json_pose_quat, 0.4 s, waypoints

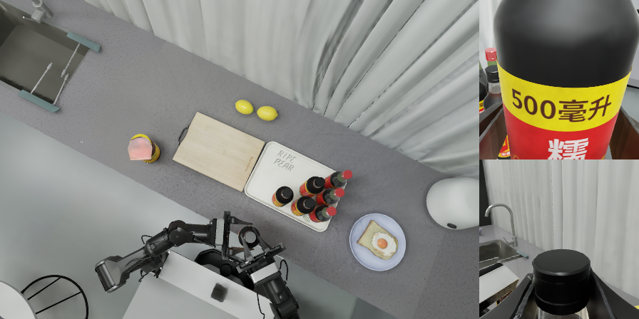R 235 -8 436, 62 78 5, 78 -62 -2, 30. L 231 -10 319, 38 -90 -19, -92 -39 -1, 70. Camera 228 19 1418, 19 9 -98, 43 -90 0
{"right": {"position": [0.235, -0.008, 0.436], "rotation": [0.319, -0.625, -0.294, -0.648], "gripper": 0.030}, "left": {"position": [0.231, -0.010, 0.319], "rotation": [0.349, 0.640, -0.431, 0.532], "gripper": 0.070}}

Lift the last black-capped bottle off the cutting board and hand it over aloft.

{"right": {"position": [0.240, -0.044, 0.466], "rotation": [0.308, -0.613, -0.250, -0.683], "gripper": 0.000}, "left": {"position": [0.217, 0.032, 0.323], "rotation": [0.382, 0.655, -0.401, 0.514], "gripper": 0.098}}
